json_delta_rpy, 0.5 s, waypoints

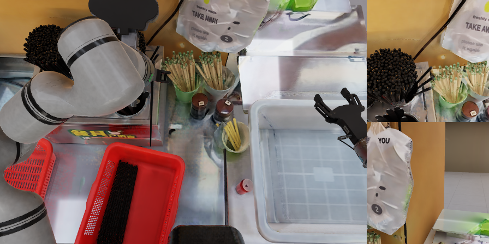R 424 -338 338, 93 22 -29, 23 -97 1, 66. L 428 105 440, 45 -5 -89, -17 -99 -3, 6. Camera 122 37 975, 35 0 -94, 0 -100 0

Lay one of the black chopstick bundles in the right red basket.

{"left": {"position": {"x": -126.3, "y": 9.2, "z": -168.3}, "rotation": {"roll": 2.0, "pitch": 17.4, "yaw": -2.0}, "grip": 0.00}}
